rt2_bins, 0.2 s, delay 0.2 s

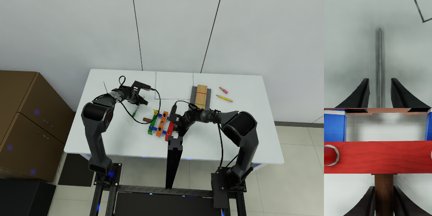R 243 -49 28, 6 24 -97, 97 -25 -1, 20. L 405 199 56, 30 -11 -95, -36 -93 0, 25. Camera -179 21 1016, 49 3 -87, 4 -100 -1

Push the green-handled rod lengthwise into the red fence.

0 128 128 128 128 128 128 255 130 127 120 129 130 129 190
